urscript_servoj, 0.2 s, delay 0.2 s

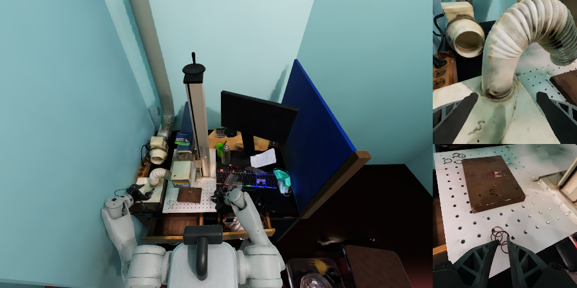R joints -83 -70 69 -105 -21 41 61, 422 -6 38, 34 62 -71, 90 -42 7, 17. L joints 90 -66 -126 -99 15 39 -72, 460 400 126, 75 -31 -58, -38 -92 0, 82. Camera -84 -59 1163, 66 2 -76, 0 -100 -2
servoj([-1.4416, -1.2205, 1.2118, -1.8394, -0.3695, 0.7182, 1.0560]) # right
rq_move(203) # right
servoj([1.5774, -1.1496, -2.1926, -1.7257, 0.2579, 0.6874, -1.2539]) # left
rq_move(0) # left

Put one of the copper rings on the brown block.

servoj([-1.4391, -1.2196, 1.2141, -1.8440, -0.3692, 0.7172, 1.0556]) # right
rq_move(213) # right
